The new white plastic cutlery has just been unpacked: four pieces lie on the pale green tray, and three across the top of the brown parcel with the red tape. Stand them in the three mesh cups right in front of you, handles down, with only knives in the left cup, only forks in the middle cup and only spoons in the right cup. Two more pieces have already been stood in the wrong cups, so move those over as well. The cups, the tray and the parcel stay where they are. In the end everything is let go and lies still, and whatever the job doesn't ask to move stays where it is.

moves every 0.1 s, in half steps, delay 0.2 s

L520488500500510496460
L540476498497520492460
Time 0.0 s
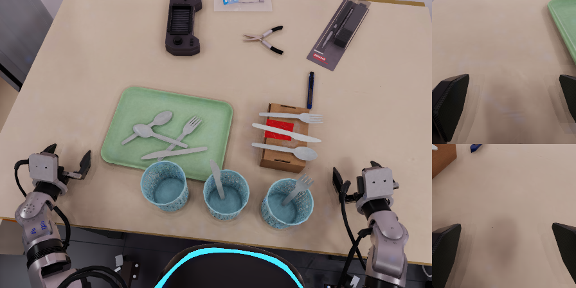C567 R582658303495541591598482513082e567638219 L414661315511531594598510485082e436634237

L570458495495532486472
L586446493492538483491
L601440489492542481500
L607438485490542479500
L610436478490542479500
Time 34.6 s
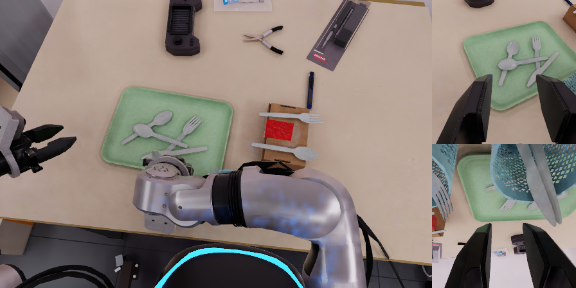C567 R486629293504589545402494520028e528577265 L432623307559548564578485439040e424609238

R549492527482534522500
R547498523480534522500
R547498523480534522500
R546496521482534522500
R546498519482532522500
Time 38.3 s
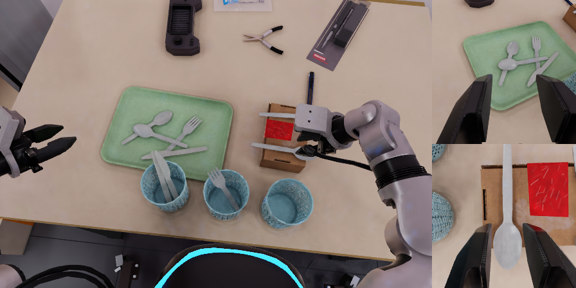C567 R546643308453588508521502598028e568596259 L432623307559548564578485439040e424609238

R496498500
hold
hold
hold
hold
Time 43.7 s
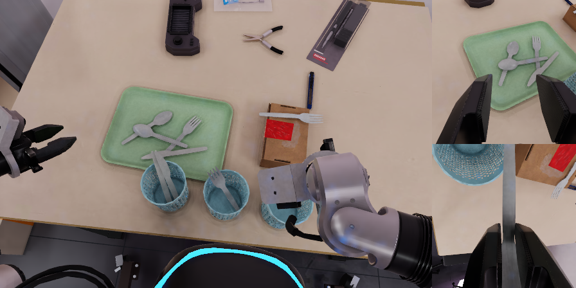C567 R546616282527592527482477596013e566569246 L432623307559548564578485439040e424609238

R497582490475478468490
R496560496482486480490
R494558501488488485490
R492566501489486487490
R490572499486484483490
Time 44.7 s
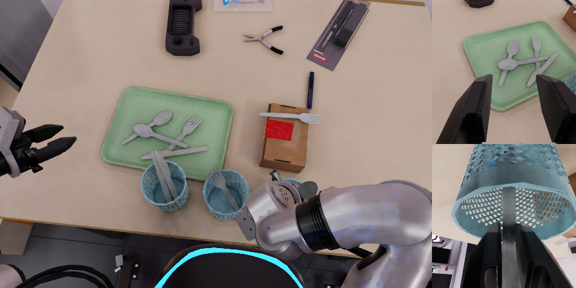C567 R541641279547586521450507586013e550576263 L432623307559548564578485439040e424609238

R508506499500502498514e494498501
R508506497498502496513
R508508497498502496510
R504504498
hold
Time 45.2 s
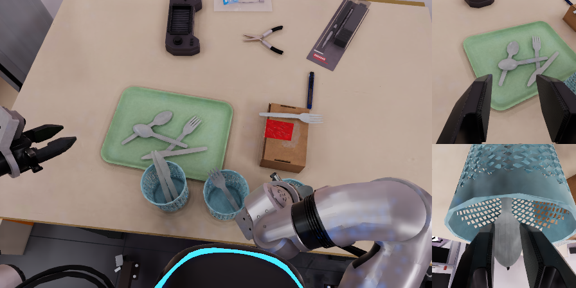C567 R541642279547585522450506586023e549576264 L432623307559548564578485439040e424609238

hold
hold
R498484498
R494468497
R487448493
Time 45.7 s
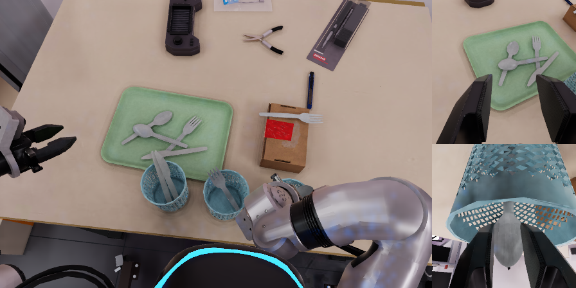C567 R542642279548585521450507586024e549576263 L432623307559548564578485439040e424609238

R481440488
R485460490
R491484493
R498498496
R498498500
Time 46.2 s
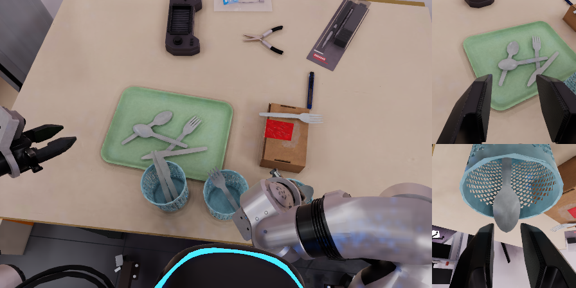C567 R539633278549585522450506587024e548569259 L432623307559548564578485439040e424609238

hold
hold
hold
hold
hold
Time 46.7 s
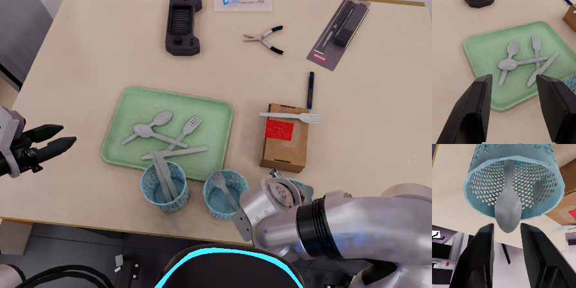C567 R539632278548585521450507586024e549569259 L432623307559548564578485439040e424609238

hold
R495500507503506508510
R489502511506512515510
R486504520509520525506
R484502524511524531500
R485500528513528533500
R485498528513528533500
R485498528513528533500
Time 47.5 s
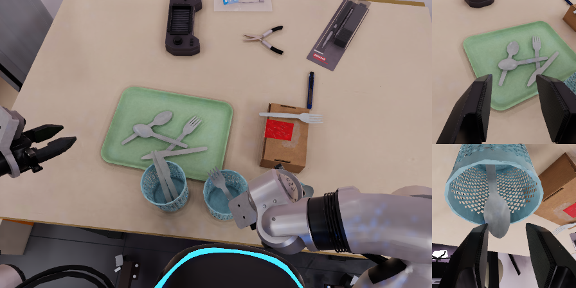C567 R537633281537590520461495592034e553572259 L432623307559548564578485439040e424609238

R487496530513528533500
R487496530513526533500
R487496530513526533500
R489496529511526533500
R489494529511526531500
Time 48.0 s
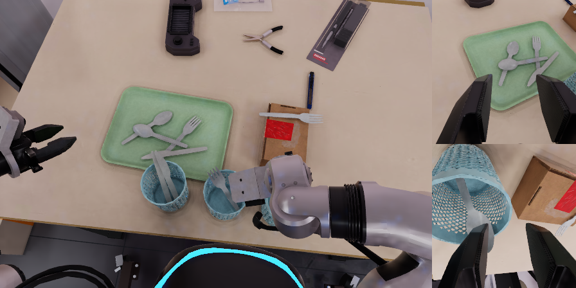C567 R535633287519595522485480597034e559577259 L432623307559548564578485439040e424609238

R491492529511524529500e517514494
R493494527511522527500e515512494
R495496525509522529500
R493500525507522529500
R493496529509522531500
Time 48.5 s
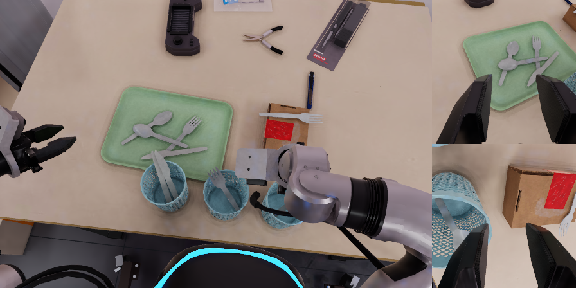C567 R534633292504596527509473596034e564582258 L432623307559548564578485439040e424609238

R497496530509524531500
R499496530509526533500
R499496530510528535500
R499494530510528537500e522520484
R501494532510528537500e522516482
